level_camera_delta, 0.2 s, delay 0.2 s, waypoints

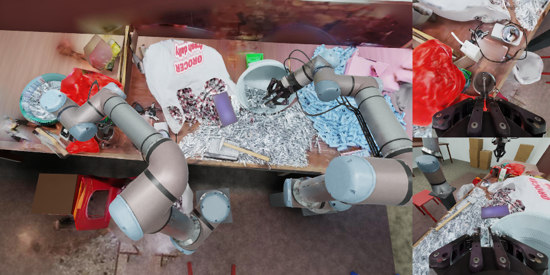R 272 1022 458, -60 78 -19, -37 -6 93, 20. L -502 1041 330, 0 100 0, 44 0 -90, 6. Camera 1208, 0 96 27, 100 0 0

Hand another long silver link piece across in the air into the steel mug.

R630520440498497498499 L501500500500500500494
